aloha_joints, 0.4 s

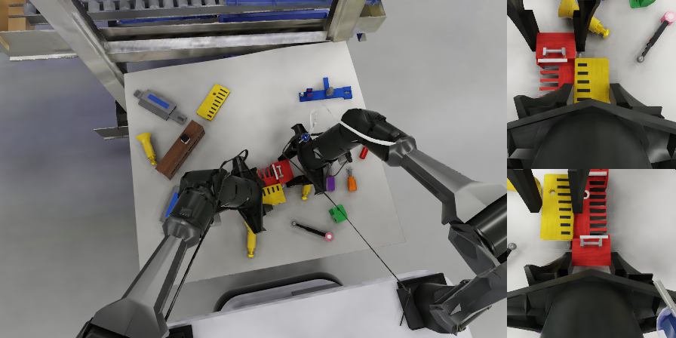R joints 20 115 -80 39 57 85, 343 -39 22, -5 55 -84, 100 9 0, 50. L joints -30 103 -70 -30 51 -108, 291 32 45, 2 -46 -89, -100 -8 2, 43. Camera 161 84 750, 27 -6 -96, -19 -98 1
[-0.524, 1.792, -1.216, -0.524, 0.884, -1.891, 0.51, 0.343, 2.002, -1.396, 0.689, 0.997, 1.483, 0.59]

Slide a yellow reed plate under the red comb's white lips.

[-0.506, 1.816, -1.240, -0.519, 0.872, -1.887, 0.00, 0.343, 2.002, -1.395, 0.688, 1.004, 1.482, 0.09]
